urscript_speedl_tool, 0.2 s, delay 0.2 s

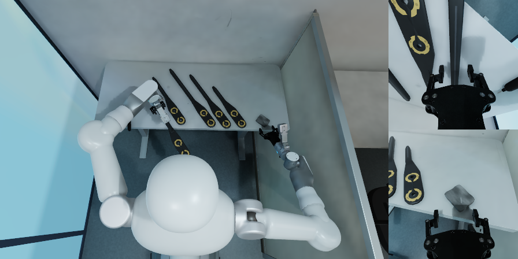R 450 1157 475, -20 46 87, 98 0 22, 70. L -187 1143 588, 4 99 13, -84 10 -54, 47. Camera 1202, 2 93 38, 100 -2 0

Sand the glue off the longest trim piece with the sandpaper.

speedl(in_tool([0.003, -0.006, 0.002, 0.00, 0.00, 0.00]), a=5) # right
rq_move(1) # right
speedl(in_tool([0.000, 0.000, 0.000, 0.00, 0.00, 0.00]), a=5) # left
rq_move(87) # left
